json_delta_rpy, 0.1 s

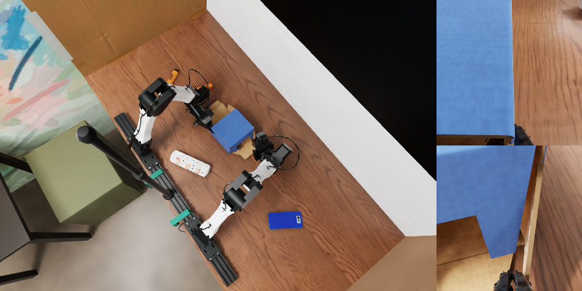R 475 -38 51, 17 83 -52, 98 -19 3, 0. L 332 128 74, 7 -94 -33, -100 -8 -1, 2. Camera 56 -272 1349, 19 24 -95, 81 -59 1

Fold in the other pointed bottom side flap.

{"right": {"position": {"x": 2.7, "y": -0.2, "z": 0.0}}, "left": {"grip": 0.00}}
